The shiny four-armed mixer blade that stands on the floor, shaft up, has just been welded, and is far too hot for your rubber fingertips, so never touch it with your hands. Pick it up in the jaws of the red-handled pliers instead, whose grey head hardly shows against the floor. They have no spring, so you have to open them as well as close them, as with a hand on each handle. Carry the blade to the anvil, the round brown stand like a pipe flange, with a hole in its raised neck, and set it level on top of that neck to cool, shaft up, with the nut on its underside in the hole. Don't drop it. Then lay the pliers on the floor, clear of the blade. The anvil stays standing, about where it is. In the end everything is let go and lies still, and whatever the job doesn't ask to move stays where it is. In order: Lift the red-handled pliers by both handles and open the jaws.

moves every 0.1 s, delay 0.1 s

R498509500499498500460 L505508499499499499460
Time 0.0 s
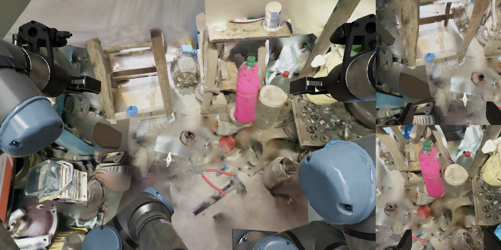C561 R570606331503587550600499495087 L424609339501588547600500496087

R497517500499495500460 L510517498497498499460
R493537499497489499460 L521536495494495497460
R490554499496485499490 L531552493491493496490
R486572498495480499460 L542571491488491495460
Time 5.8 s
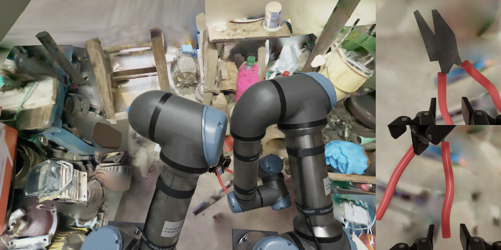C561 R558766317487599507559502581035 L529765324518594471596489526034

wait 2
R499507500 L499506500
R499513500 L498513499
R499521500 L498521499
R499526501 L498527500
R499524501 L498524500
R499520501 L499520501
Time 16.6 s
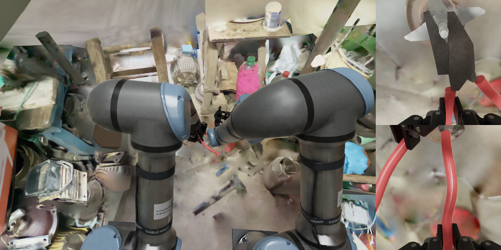C561 R537752368483598496521507598015 L506751363527594478573495568014

R500510497 L502507501
R500509498 L502507502
R500507498 L502504502
R500504499 L502503502
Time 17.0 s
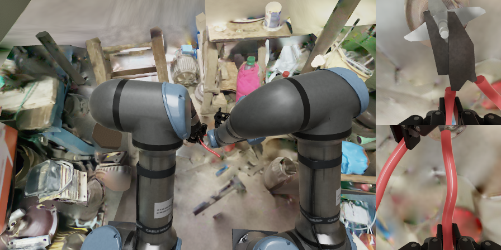C561 R537755368483598496521507598015 L506753362527594478573495568014

R500502499 L502501502
L502500502
L502500502
L502500502
L502499502
L502499502
R500500503500499501490 L502499503500502500490
R501499506500497501490 L501499503500504500490
R501499509500495501490 L501498503500506500490
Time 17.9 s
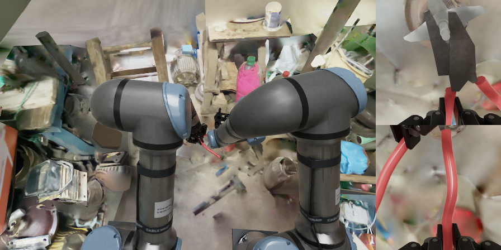C561 R537755368483598496521508598015 L506754362527594478573495568014

R502499511500493500490 L500498502500507500490
R502499511500493500490 L499498500500508500490
R502499511500492500490 L498498499500508500490
R506499507500494500490 L503497497500507499490
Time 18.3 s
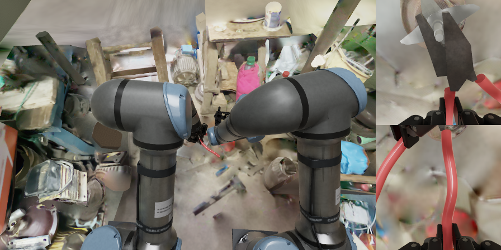C561 R537755370482598495516508598015 L506753363526594476577495564014

R511498503500495500490 L508497495501505499490
R521497497500496500490 L519496490501505499490
R529496492500496500490 L528495486501504500490
R540497479500498500490 L538496477501505500490
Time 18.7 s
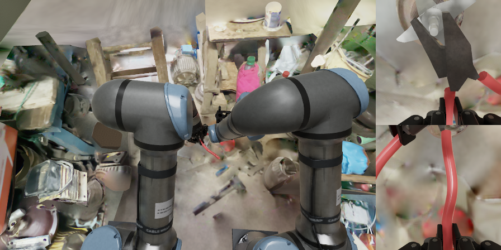C561 R539755371483598494511508599015 L508753361525594475580495560014

R547498468501500499490 L545497468501505500490
R552502455501503499490 L550501460501506499490
R555505446502505499490 L553505454502507499490
R554519453502503498490 L554519458502504498490
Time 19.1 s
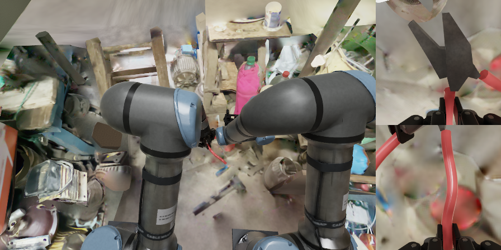C561 R550755365483598495510507599015 L517753354524594475582494557014

R553532461503501498490 L553533464503501498490
R543543478503497498490 L545545476503497498490
R534550491503495498490 L536553486503495498490
R523546498502495498490 L526548493503495498490
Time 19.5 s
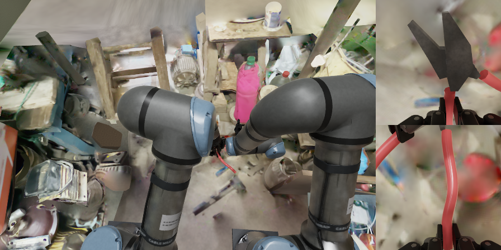C561 R562761355484599497512505599015 L529760345525594476583492555014

R516540501502496498490 L518541498503496498490
R510530501 L511531499502498498490
R506522500 L507522500
R504513499 L505513500
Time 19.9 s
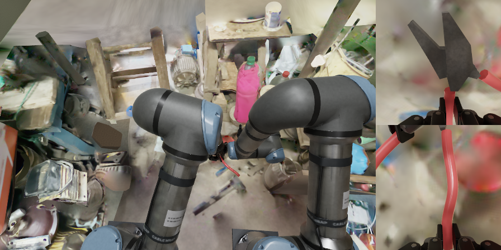C561 R566771355486599498508503600015 L534771344527594479581490558014

R503508499 L504507501
R502504499 L503503501
R502502500 L502501501
L502500501
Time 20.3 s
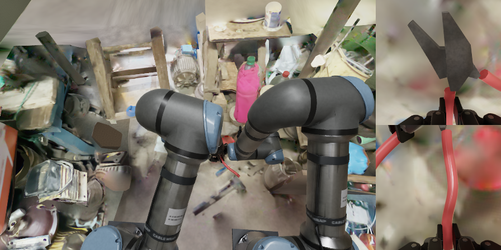C561 R567774355486599498507503600015 L534773344527594479581489558014

L502499501
L502499501
L502499501
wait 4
R500500499500500500520 L500500500500500500521
R500500499500500500520 L500500500500500500521
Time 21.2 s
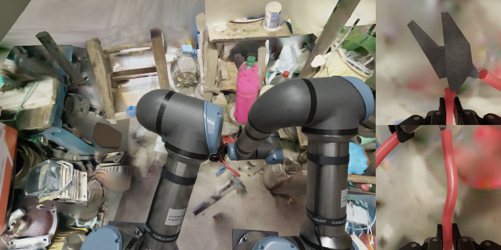C561 R567774356486599499508503600015 L535773344528594479581489558014

R499500499500500500520 L500499500500500500521
R499500499500500500520 L500499500500500500521
R499492498500500500514 L499492500500500500520
R500484498 L499484500
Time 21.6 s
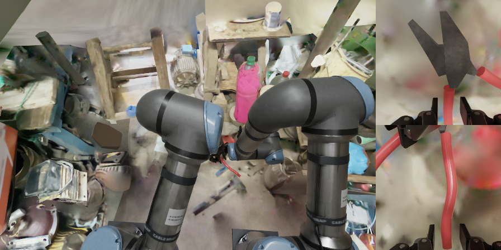C561 R567774356486599499508502600034 L535773344528594479581489558032

R500475499 L490475511
R500468501 L482468520500500501500
R500467501 L469466536
R500467501 L460466547500500502500
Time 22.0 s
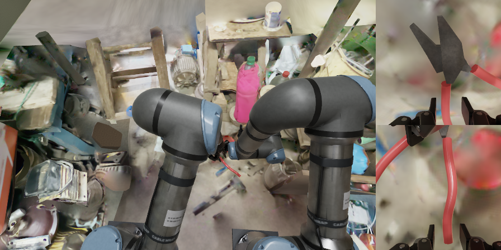C561 R567769355486599499507502600035 L534768346528594479581489558034

R501470501 L455469554
R501473501 L454473555500500502500
R501479501 L459478548
R501483501 L465483541
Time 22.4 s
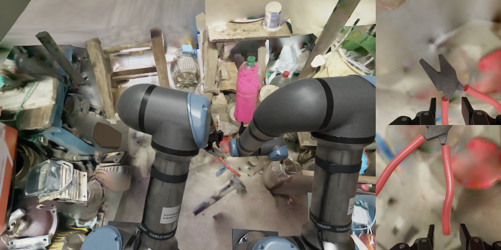C561 R567762355486599499507502600035 L524761358527594479581490558034

R501489501 L476488528
R501493500 L484493518
R501496500 L491496510
R501497500 L495498505
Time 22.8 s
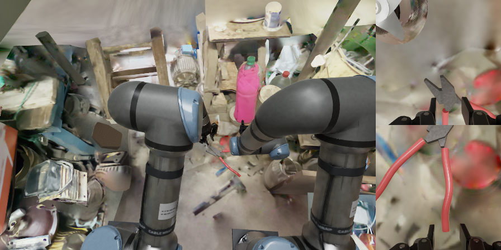C561 R567759356486599499507502600035 L518758365526594479581490558034

R501498500 L497499503
L498499501
L498499501
hold
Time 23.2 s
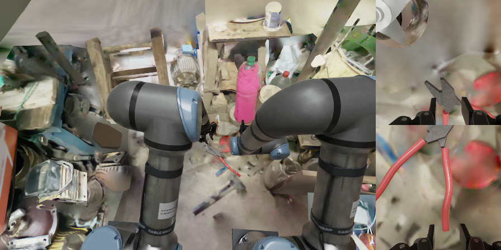C561 R567759356486599499508502600035 L517757366526594479581490558034

hold
hold
hold
hold
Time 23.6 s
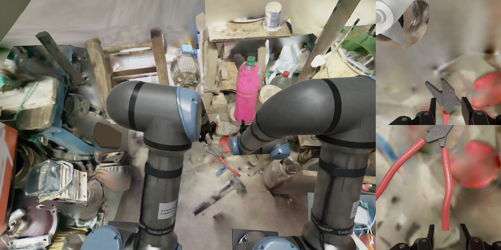C561 R567758356486599499508502600035 L517757367526594479581490558034

hold
hold
hold
hold
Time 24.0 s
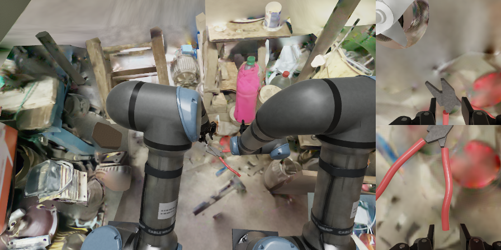C561 R567758356486599499508502600035 L517757367526594479581490558034

hold
hold
hold
hold
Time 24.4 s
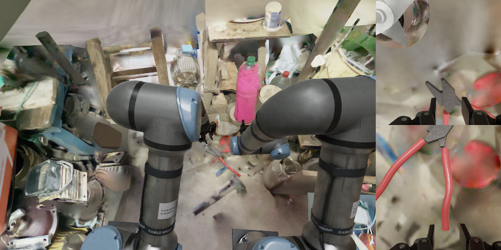C561 R567758356486599499508502600035 L517757366526594479581490558034

hold
hold
hold
hold
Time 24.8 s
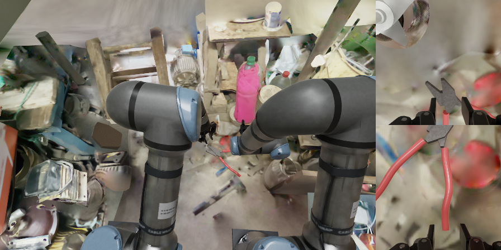C561 R567758356486599499508502600035 L517757366526594479581490558034

done
